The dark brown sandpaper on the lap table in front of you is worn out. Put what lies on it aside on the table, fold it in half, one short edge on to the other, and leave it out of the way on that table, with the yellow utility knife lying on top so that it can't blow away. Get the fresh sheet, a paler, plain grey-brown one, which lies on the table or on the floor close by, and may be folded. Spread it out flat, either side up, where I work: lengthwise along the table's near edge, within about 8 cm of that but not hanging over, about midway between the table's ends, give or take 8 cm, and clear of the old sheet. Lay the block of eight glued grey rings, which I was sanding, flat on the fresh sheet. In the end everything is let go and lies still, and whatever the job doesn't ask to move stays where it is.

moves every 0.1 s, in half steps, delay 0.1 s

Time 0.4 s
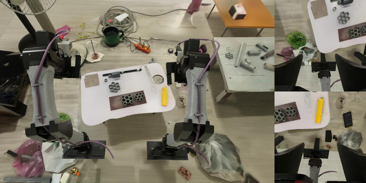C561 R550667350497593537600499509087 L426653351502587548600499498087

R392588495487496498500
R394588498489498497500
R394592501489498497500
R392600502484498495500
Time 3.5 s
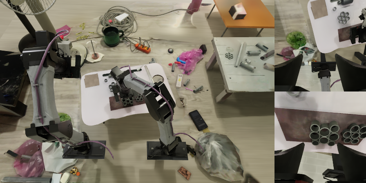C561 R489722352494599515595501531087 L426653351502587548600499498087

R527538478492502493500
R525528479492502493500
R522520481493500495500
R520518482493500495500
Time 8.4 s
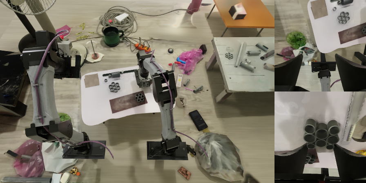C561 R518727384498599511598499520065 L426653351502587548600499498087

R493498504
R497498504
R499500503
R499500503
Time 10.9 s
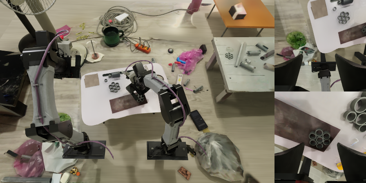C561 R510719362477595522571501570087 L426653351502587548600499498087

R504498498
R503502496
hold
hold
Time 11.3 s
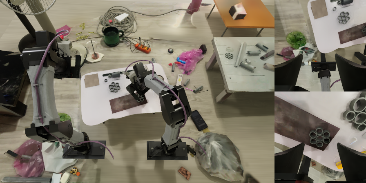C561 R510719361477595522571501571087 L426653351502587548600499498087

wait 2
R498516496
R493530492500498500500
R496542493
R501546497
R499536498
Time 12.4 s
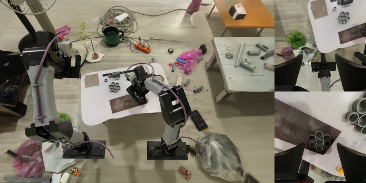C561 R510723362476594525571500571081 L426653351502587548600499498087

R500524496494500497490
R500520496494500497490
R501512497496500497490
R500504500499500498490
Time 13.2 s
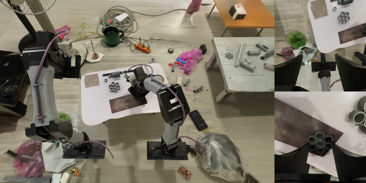C561 R510726361477595522571501571059 L426653351502587548600499498087

R499498503500500500495
R499498503500500500495
R499498503500500500495
R499498503500500500505
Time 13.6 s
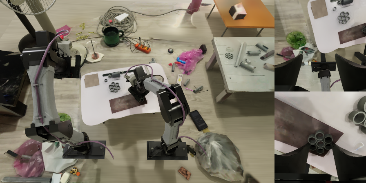C561 R510726361477595522571501571059 L426653351502587548600499498087

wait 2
R497482506505500502490
R496466509511500503490
R496438509506500503490
R497410506503500501490
R483404536508500502490
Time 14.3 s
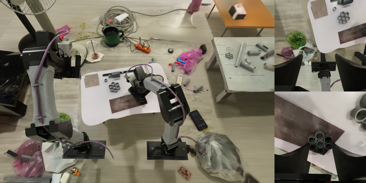C561 R511723358479597516571503571059 L426653351502587548600499498087

R470412566515502506490
R453438598515504506490 L513524500495498498495
R447474616506508503490 L528550501488494500495
R442496627503510501490 L549586498481490499489
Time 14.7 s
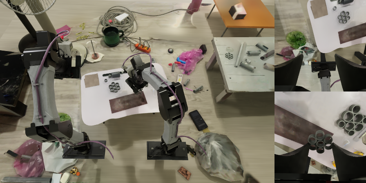C561 R504713373477595521571501571059 L427657351502589545600499498083

R439496631503512501490 L563602495477484499491
R442488627507512501490 L568612490474478498486
R445486621508512502490 L566612491474474498491
R463498586508510502490 L565616494474472498487
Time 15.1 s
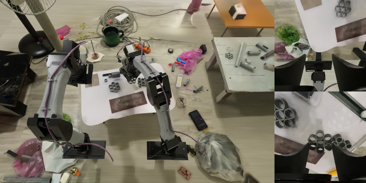C561 R494715395478596520574502568059 L441678351502596530600497502064

R476514561511508503490 L569624497472472499491
R492534527504506500490 L571630496470474498486
R495546516504506500490 L571628496470474498491
R499542510 L568624495470474498487
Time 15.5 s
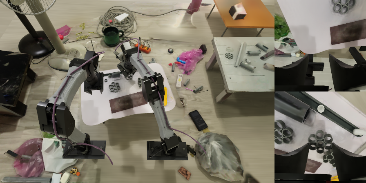C561 R491720401477594524575501567059 L451697351500599515599498510048

R506540494 L570622494470474498491
R507532492 L560600493474478498491
R506526494 L550578491480480497500
R506518494 L531542494489486497500
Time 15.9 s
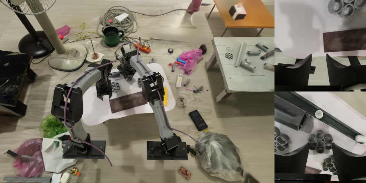C561 R491726401477594524575502566059 L461716350498600500598502520036

R507512492 L519520497495490498500
R504504495 L510508497497494499500
R506504494 L510506497
R506504494 L508506498
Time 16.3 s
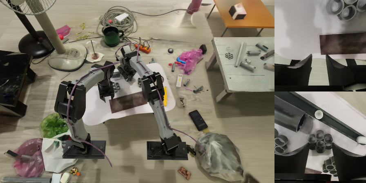C561 R491727401477595524575501566059 L462717350499600499597502522036

R506504494 L508506498
R506504494 L506506499
R506504494 L504502500
R504504495
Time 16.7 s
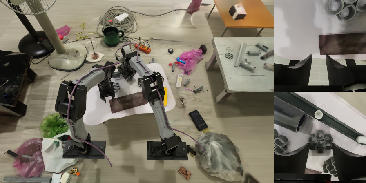C561 R491727401478594524576501565059 L462717350499600498597502523036

R504504495
R504504495
R504504495
R503504496
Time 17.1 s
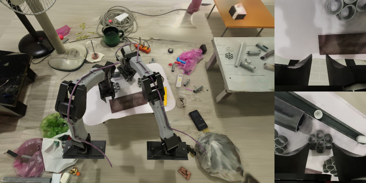C561 R491727401478594524576501565059 L463717350499600498597501523036

R503504496
R503504496
R503504496
hold
hold
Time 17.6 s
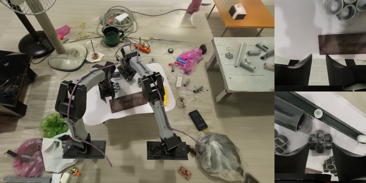C561 R491727400478595524576501565059 L463717350499600498597502523036

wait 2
R502502499499498498529
R502502499499498498529 L500496500502500499500
R498458505504500503520 L506510490502496499500
R499414510506500503500 L510524481500494500500
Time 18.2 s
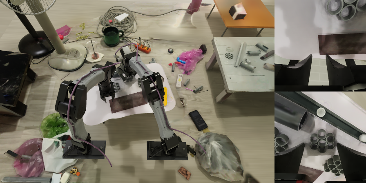C561 R491727399480595523576500566087 L463718350499600499597501523036

R507358512516504509500 L512534468498492501500
R506310528533506519500 L513532466500488500500
R543342508532520517495 L507532476500490500500
R574372494529534516495 L503528485502492499500
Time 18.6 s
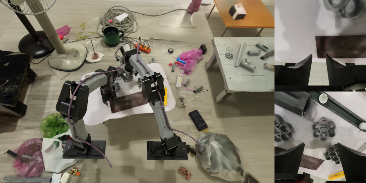C561 R494716395481596522577501564085 L465725345499600497596502526036

R609422466520546512492 L502514495502494499495
R626466452508554507494 L499506494500496500495
R631482444506556506492 L500500496500498500492
R629474448510556506494 L498500496500498500492
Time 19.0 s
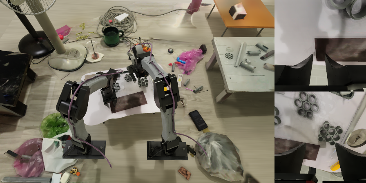C561 R515714384487596527590500543075 L465727345499600498596501528029

R627464453515556506492 L498500496500498500492
R626460456516556505494 L498500496500498500492
R625476457514556504493 L498500496500498500492
R624494455511554503495 L499498498500500500492
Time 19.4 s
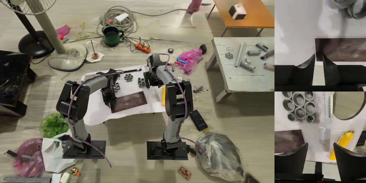C561 R538717371496596528599500515065 L465727345499600498596502528017

R597500470511544503500 L499498498502500499493
R575500482512534500500 L499498498502500499494
R538482507514518501500 L500498500502500499495
R518468520517510502500 L498498501500500500495
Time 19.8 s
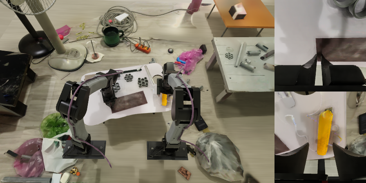C561 R552724362502597523600499494063 L465727344499600498596502529008

R506458531520504503500 L498498501500500500495
R504458532519504501500 L501498502500500500495
R504458532519504501500 L500498500500500500495
R504458532519502501500 L499498503500500500506
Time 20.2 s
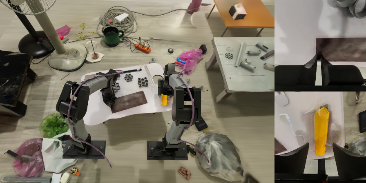C561 R552723362503597524600499494063 L465727344499600498596502529008

R503462530517502502500
R501472522513502502500
R499482519508500502500
R497486515
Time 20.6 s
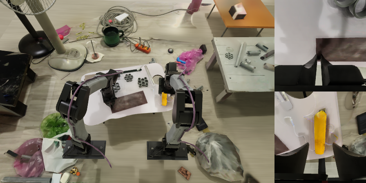C561 R552720364503595530600499492063 L465727344499600498596502529008

R499488514
R499494510
R497496504 L502498504
R498500501
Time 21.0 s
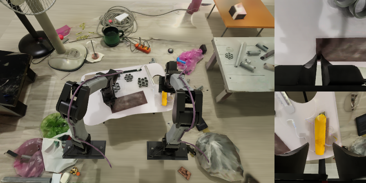C561 R552719366503595532600500492063 L465727344499600498596502529008

L502498504
L502498504
R499512503500502500500 L484466500506500499500
R501524506499504498500 L465434499510500497500
R501536502 L426430495508502498500
R500550491493504499500 L392444498506504499500
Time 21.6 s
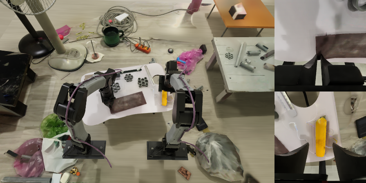C561 R552718370502593537600501492063 L459719344500600501595500530008

R500562479488502500500 L364472492500508500500
R500574466484502500500 L351488481495514503500
R499572460479502500495 L344492473494518501500
R499562460479502500495 L343490472494522501500
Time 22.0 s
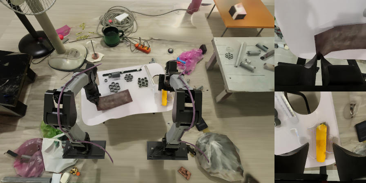C561 R552721371503592539600501491060 L434715344500600500595500532008

R500552463481502499490 L344486473496522502500
R500548466484500500490 L345480480500524500500
R500548466484500500490 L348476489503524501500
R500548463483500498490 L355482493501524502500
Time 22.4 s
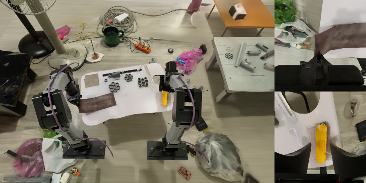C561 R552723370502593537600501491046 L409711341500600501596500529008

R501538468486500499490 L395486491499522503500
R499520482493500499490 L430484493499520503500
R501506493497500499490 L488472500497514511500
R501502497497500499490 L526466506492510518500
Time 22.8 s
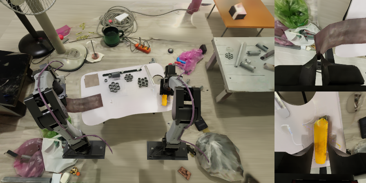C561 R552727367502595532600501491032 L399708340499600501597501523008

R500502500499500498490 L566460512488504525500
R500502500499500498490 L588450523493500529500
R502502499499500498495 L597456527500492530500
R502502499499502498495 L600468525502488529500
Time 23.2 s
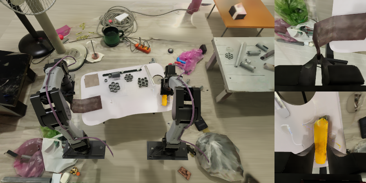C561 R552727367502595532600501491029 L417703344487599494598513513008

R502502499499502498495 L602494524504484528500
R502502499499500498505 L603514526503484526500
L599540523501484522500
L597558523498484522500
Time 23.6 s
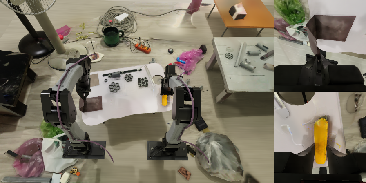C561 R552727367502595532600501491029 L435705347477597494596523513008

L581562520497484524500
L569560522500486525500
L554556520501486531500
L547554520501488536500
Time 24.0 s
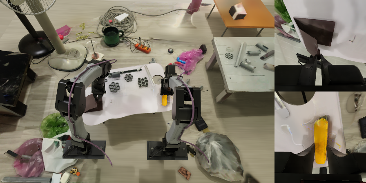C561 R552727367503595532600501491029 L449714349467594490593535514008

L540552519501490536500
L534550513500492537500
L516532509501494527500
L502518508505494518500
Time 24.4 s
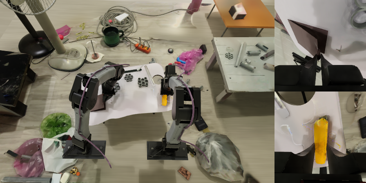C561 R552727367503595532600500491029 L455721351455588488587547515008

L492504507506496511500
L491502505503496510500
L493502504502498508522
L493502504502498508522
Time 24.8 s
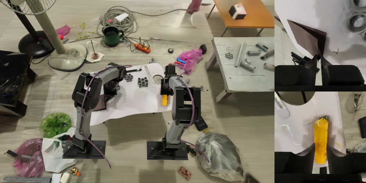C561 R552727367503595532600500490029 L455721352453588489586548517016

L494504501501500506514
L495506498
L496504497
L498504496
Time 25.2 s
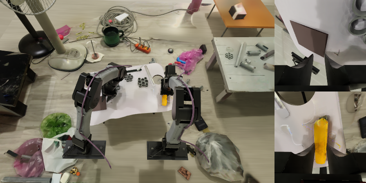C561 R552727367503595532600500490029 L454721352451587490585550518030

L501502497
L501500497
L509462500504500498500
L516424505507500496500
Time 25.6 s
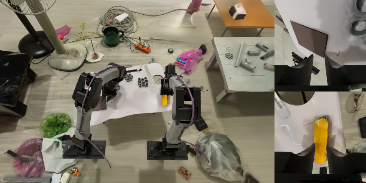C561 R552727367503595532600500490029 L454719351450585487584552516030

L507396505518498488500
L496380502532498480500
L453394476537494475513
L415418453534492475513
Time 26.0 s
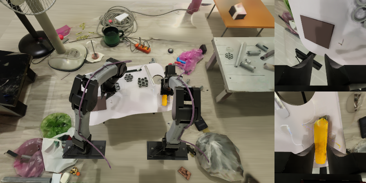C561 R552727367503595532600500490029 L454705351455589498587544523035

L379452432523492476517
L372468424517494477510
L376474422513500477516
L378474423512502475511
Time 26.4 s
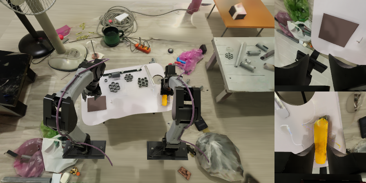C561 R552727367503595532600500490029 L429697339466594507587529540059

L381480424511506474516
L385484426510508472510
L391480430513512470515
L396476434519516469510
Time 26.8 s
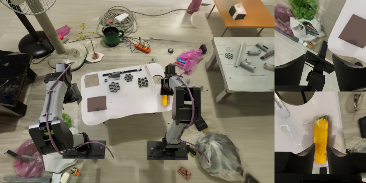C561 R552727367503595532600500490029 L406693326477597509584515551079

L421476452521520472511
L444472472525524479506
L474474498523524488500
L491482509517522493500
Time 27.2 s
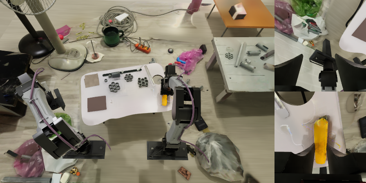C561 R552727367503595532600500490029 L396691319485598516586505551086

L504490511513518495500
L503490510511512496500
L502490508510508497500
L502490508508506498500
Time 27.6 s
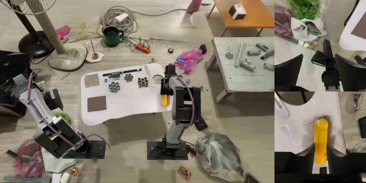C561 R552727367503595532600500490029 L396691320489598519589501546086

L501492506506504499500
L500494504504502500500
L501496502
L500496500
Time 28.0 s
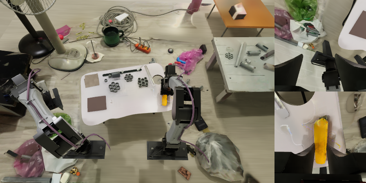C561 R552727367503595532600500490029 L396690321490597521589499545086

hold
L499496498
hold
hold
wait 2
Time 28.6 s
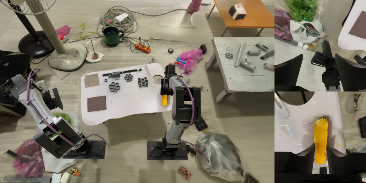C561 R552727367503595532600500490029 L396690321490597522589499545086

hold
hold
R500480504505500502490
R501458511512500500490
R497430506507500501490
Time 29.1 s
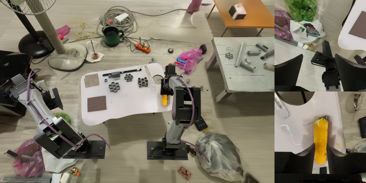C561 R552727367503595532600500490029 L396690321490597522589499545086

R493400504504500500490
R463394516511490503490
R432400535522482506490
R382420526524468510490
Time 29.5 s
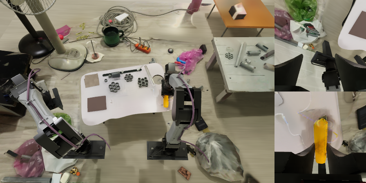C561 R548720362505597523600495496029 L396690321490597522589499545086

R350438513520462512490
R332444505518458513490
R327444501518458513490
R327446501518460515490
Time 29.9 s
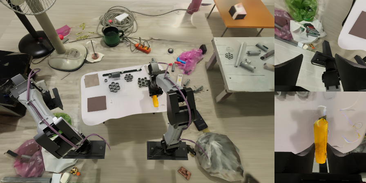C561 R527719359500597524598495519029 L396690321490597521589500545086

R325450500515460515490
R324460495510460515490
R324468491508460514490
R325468488506460515490
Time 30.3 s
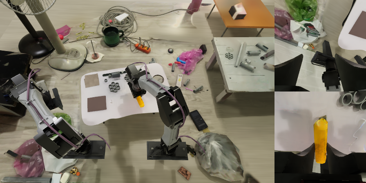C561 R501717357492596526590496543029 L396690321490597521589500545086

R323464489506458515490
R321462488504458516490
R319462485504456516490
R317462481502454517490
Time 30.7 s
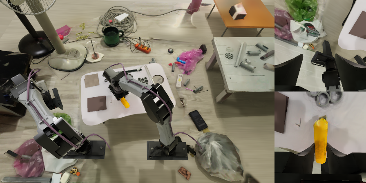C561 R474717354487596523578495562029 L396690321490597521589500545086

R318462479502452517490
R329464479501454518490
R343466479501456518490
R384478484499466519490
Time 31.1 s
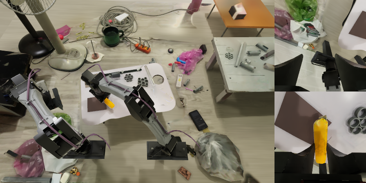C561 R450718351484597520563494578029 L396690321490597521589500545086

R416490489499476519490
R451504490498484517490
R462512493498490517490
R474510494497492515490
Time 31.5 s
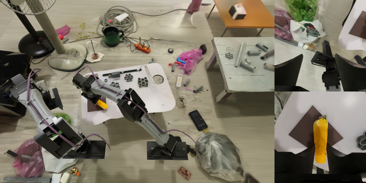C561 R441723352479595521557495582029 L396690321490597521589500545086

R488512486492492511490
R489508488492494511490
R487508489492494511490
R488508486491494509490
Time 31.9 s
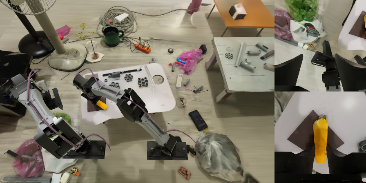C561 R441725352478595521556495583029 L396690321490597521589500545086

R487508484491494509490
R487508484491494509490
R487508484491494509490
R487508484491494509490
